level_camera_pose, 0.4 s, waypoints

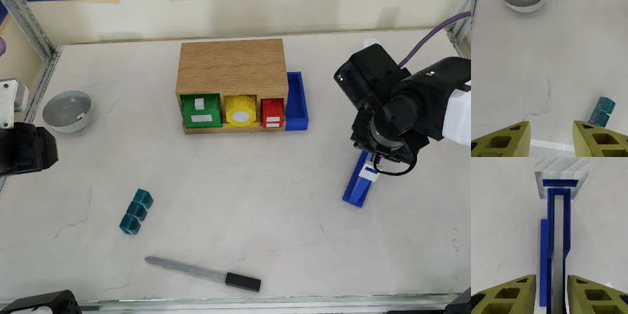R 234 490 338, 25 87 43, 88 -2 -48, 20. L -330 408 277, -9 86 50, 99 1 16, 29. Camera 619, -4 84 54, 100 5 0
R558622335525587543588498452020 L418602319491586550599501516029

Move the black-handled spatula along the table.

R553611328519590539596492472021 L418602319491587549599501516030
